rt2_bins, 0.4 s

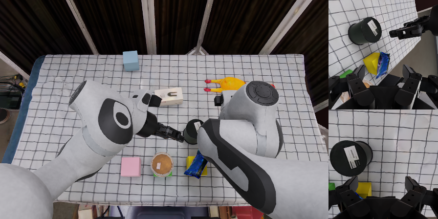R 407 -235 147, -1 0 -100, 1 -100 0, 85. L 374 -56 219, -13 -68 -72, -32 -66 68, 69. Camera 223 -22 838, 37 -1 -93, 0 -100 1

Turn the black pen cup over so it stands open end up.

0 128 165 120 128 128 128 0 138 142 137 98 138 135 46
